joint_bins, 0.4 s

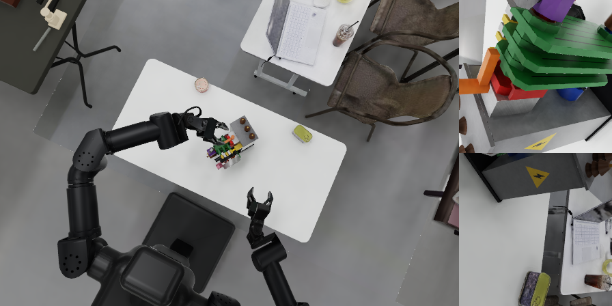R joints 0 -70 30 -133 -75 18 -38, 433 -228 205, 81 18 -55, 22 -98 0, 71. L joints -94 34 -104 -78 -111 -23 38, 573 30 283, 15 -71 -69, 98 20 0, 56. Camera 423 -72 1383, 9 4 -100, 45 -89 0

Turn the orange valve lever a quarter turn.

128 128 128 128 128 128 128 168 128 172 125 86 124 144 127 236
